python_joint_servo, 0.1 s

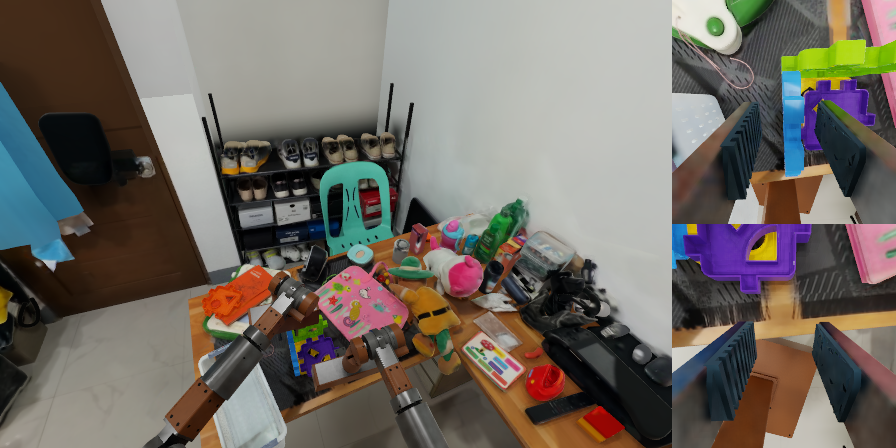R joints 112 -109 -106 -70 -12 82 5, 410 -30 93, 25 7 -97, 27 -96 0, 35. L joints -107 -112 123 -75 17 94 -51, 508 115 139, 20 5 -98, 26 -97 0, 35. Torso joints 327. Base. Camera 58 -1 920, 75 -2 -66, -1 -100 1
right.servo_j([1.952, -1.904, -1.848, -1.228, -0.215, 1.430, 0.087])
right.gripper.move(0.035)
left.servo_j([-1.871, -1.953, 2.151, -1.302, 0.297, 1.635, -0.888])
left.gripper.move(0.035)
torso.move(0.327)
base.move(0.000, 0.000, 0.000)

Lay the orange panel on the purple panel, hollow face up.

right.servo_j([1.868, -1.835, -1.834, -1.460, -0.170, 1.543, 0.012])
left.servo_j([-1.899, -1.903, 2.154, -1.407, 0.232, 1.705, -0.800])
left.gripper.move(0.075)
base.move(0.000, 0.000, -0.001)
